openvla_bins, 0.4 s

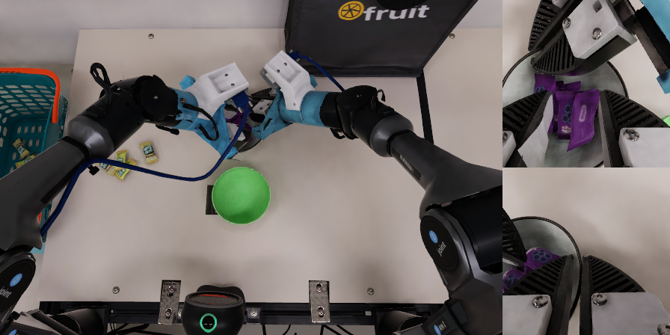R 5 -131 708, -65 -20 74, 63 -68 37, 7. L -27 -84 672, 51 1 86, 49 82 -30, 40. Camera 847, -1 -27 -96

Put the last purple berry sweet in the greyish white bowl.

128 128 128 128 128 128 0 122 127 123 128 128 123 107
